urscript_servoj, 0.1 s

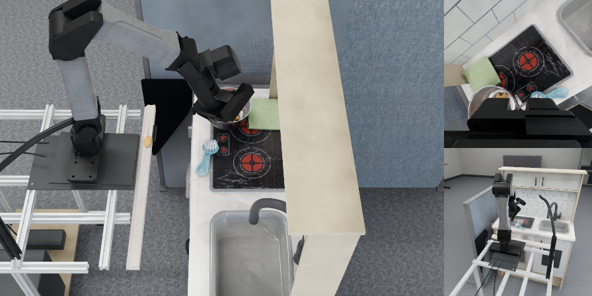R joints 10 91 53 -30 9 44, 312 59 123, 39 -9 -92, -55 -82 -16, 4. Camera 323 -844 1266, 1 58 -81, 100 0 1
servoj([0.1748, 1.5827, 0.9270, -0.5271, 0.1573, 0.7626])
rq_move(242)

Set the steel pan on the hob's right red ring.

servoj([0.0543, 1.6106, 0.9916, -0.5710, 0.2503, 0.9662])
rq_move(255)
